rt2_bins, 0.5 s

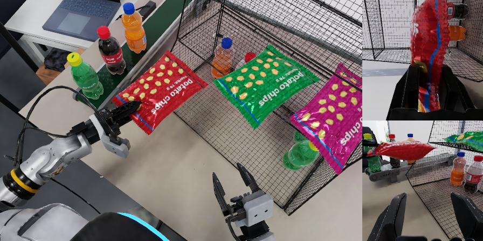R 261 -34 180, 56 83 0, 83 -56 -1, 53. L 269 213 201, 94 -34 -8, -8 2 -100, 16. Camera 103 -24 684, 36 25 -90, 57 -82 0

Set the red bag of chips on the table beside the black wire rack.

0 128 128 128 128 128 128 89 103 135 87 134 138 118 217
